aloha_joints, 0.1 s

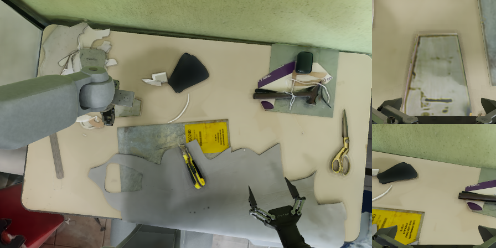R joints -121 73 70 136 20 -32 -38, 302 -323 197, 78 26 -57, 30 -95 -2, 102. L joints 147 75 -60 -79 -64 31 33, 494 161 36, 0 8 -100, -100 4 0, 102. Camera 406 -91 914, 5 1 -100, 9 -100 0
[2.568, 1.307, -1.052, -1.379, -1.116, 0.537, 0.582, 1.00, -2.106, 1.265, 1.222, 2.365, 0.355, -0.554, -0.671, 1.00]

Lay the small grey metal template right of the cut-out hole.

[2.618, 1.346, -1.045, -1.324, -1.142, 0.527, 0.560, 1.00, -2.106, 1.265, 1.222, 2.365, 0.355, -0.554, -0.671, 1.00]
